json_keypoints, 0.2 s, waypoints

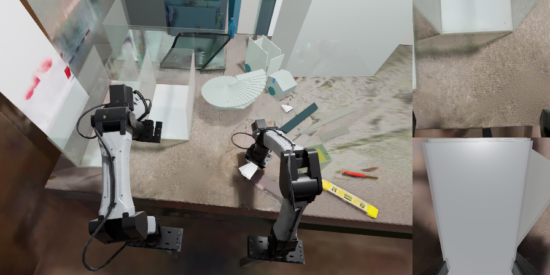R 341 -159 17, 0 1 -100, -55 -83 -1, 43. L 277 270 303, 46 -2 -89, -1 -100 2, 98. Camera -127 35 937, 54 3 -84, 9 -100 2
{"right": {"points": [341.2, -160.0, 137.1, 358.3, -132.6, 17.3, 323.6, -184.9, 16.9]}, "left": {"points": [221.7, 272.4, 409.8, 275.9, 210.6, 304.3, 277.4, 328.8, 302.1]}}

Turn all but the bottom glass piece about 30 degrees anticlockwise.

{"right": {"points": [341.7, -160.4, 137.4, 360.1, -126.8, 17.5, 322.9, -193.5, 17.4]}}
